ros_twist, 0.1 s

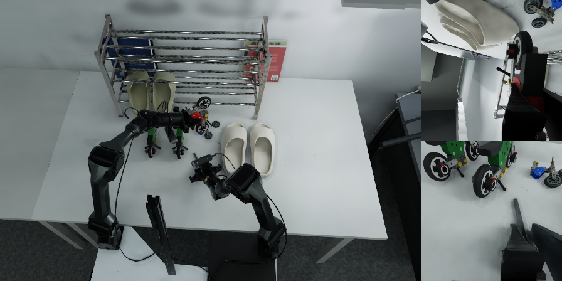R 313 -21 14, 74 39 -55, 47 -88 1, 25. L 441 -3 180, 34 -86 -39, 88 43 -19, 23. Camera -349 -123 1351, 51 4 -86, 6 -100 -1

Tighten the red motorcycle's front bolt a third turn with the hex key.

right_twist: {linear: {x: 0.019, y: 0.012, z: -0.019}, angular: {x: 0.00, y: 0.00, z: 0.00}}
right_gripper: {position: 0.025}
left_twist: {linear: {x: 0.000, y: 0.000, z: 0.000}, angular: {x: 0.00, y: 0.00, z: 0.00}}
left_gripper: {position: 0.000}
